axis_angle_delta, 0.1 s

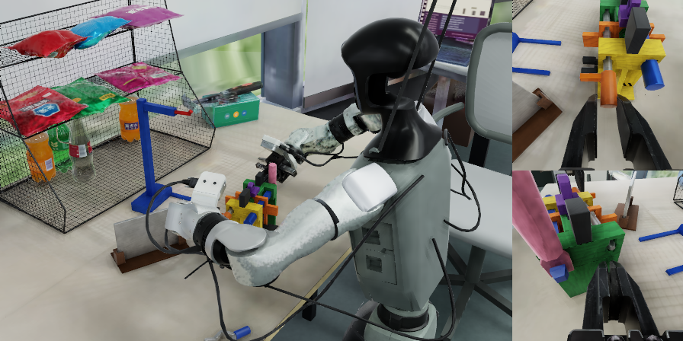R 314 -64 71, 15 92 -35, 99 -16 0, 3. L 287 104 92, 17 -79 -59, -97 -22 2, 16. Camera -261 819 710, 48 -73 -49, -84 -55 0

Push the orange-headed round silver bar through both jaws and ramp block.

right position: 0.0 0.0 0.0; gripper: 0.2
left position: 0.1 -0.8 0.1; rotation: -0.60 -0.69 -0.41 0.5; gripper: 0.0
